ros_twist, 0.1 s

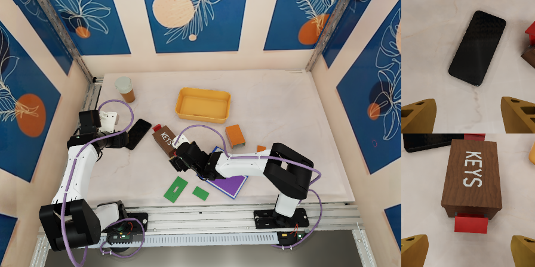R 246 72 93, 60 48 -64, 64 -77 3, 70. L 297 326 150, 57 -6 -82, -11 -99 0, 56. Camera -172 -12 961, 51 0 -86, -2 -100 -2

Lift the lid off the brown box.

right_twist: {linear: {x: 0.056, y: 0.050, z: 0.138}, angular: {x: -0.26, y: 0.46, z: -0.03}}
right_gripper: {position: 0.085}
left_twist: {linear: {x: 0.000, y: 0.000, z: 0.000}, angular: {x: 0.00, y: 0.00, z: 0.00}}
left_gripper: {position: 0.056}
